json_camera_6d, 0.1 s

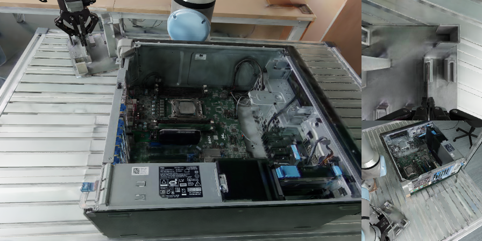R -328 -266 757, -8 62 78, -90 28 -32, 1. Camera 494, 8 -62 -78
{"arm": {"position": [-0.328, -0.266, 0.757], "rotation": [0.420, 0.732, -0.537, -0.904, 0.284, -0.320], "gripper": 0.001}}

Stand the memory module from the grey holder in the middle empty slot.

{"arm": {"position": [-0.326, -0.273, 0.748], "rotation": [0.420, 0.732, -0.537, -0.904, 0.285, -0.319], "gripper": 0.000}}
